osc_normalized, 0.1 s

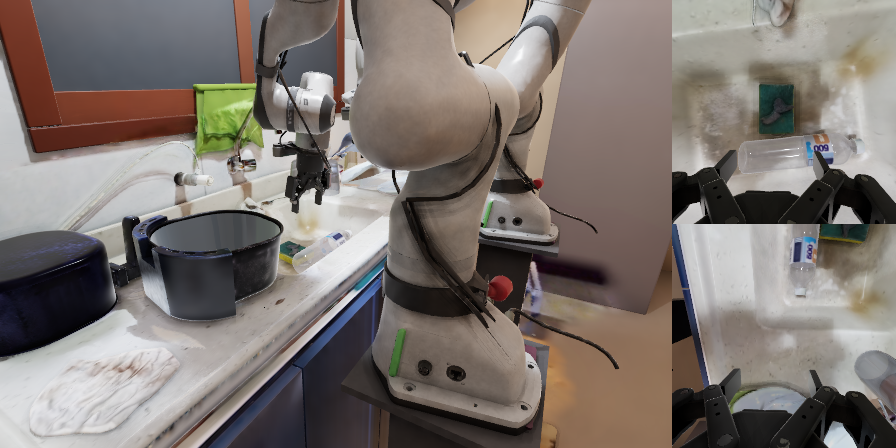R 373 -321 162, -1 -14 -99, 100 0 -1, 81. L 460 -66 55, 14 -1 -99, -15 -99 -1, 88. Camera -123 747 384, 48 -80 -35, -86 -51 -1

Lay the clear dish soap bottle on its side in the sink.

[0.000, 0.000, 0.000, 0.000, 0.000, 0.000, -0.83, 0.001, 0.001, -0.003, 0.000, 0.000, 0.000, -1.00]
